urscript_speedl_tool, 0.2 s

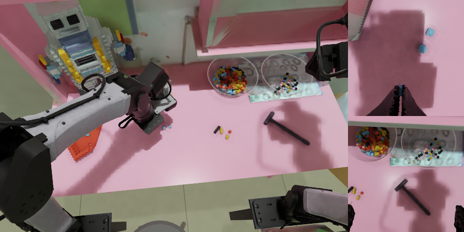R 348 397 311, -6 88 48, 99 0 11, 94. L -74 641 281, 9 99 13, 65 4 -76, 6. Camera 704, 0 90 43, 100 0 0

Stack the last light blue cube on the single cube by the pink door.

speedl(in_tool([0.000, 0.000, 0.000, 0.00, 0.00, 0.00]), a=5) # right
rq_move(0) # right
speedl(in_tool([0.079, 0.024, 0.025, -0.07, -0.02, 0.41]), a=5) # left
rq_move(250) # left
